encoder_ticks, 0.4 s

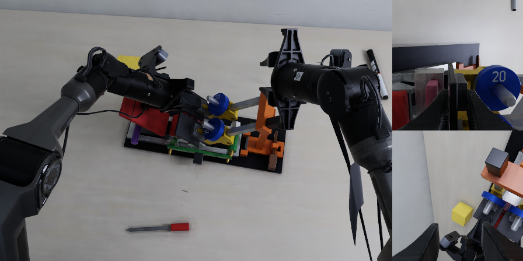R joints 21 96 -93 13 54 95, 410 -102 288, 52 38 -77, -81 -8 -58, 39. L joints -13 123 -87 -62 56 21, 429 40 124, 12 -77 -63, -4 -64 77, 18. Camera -1 -14 951, 40 4 -91, 10 -99 0
2291,3145,987,2198,2663,3131,39,1902,3446,1054,1341,2691,2293,18

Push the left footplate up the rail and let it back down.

2291,3145,987,2198,2663,3131,40,1889,3431,1043,1350,2690,2268,19
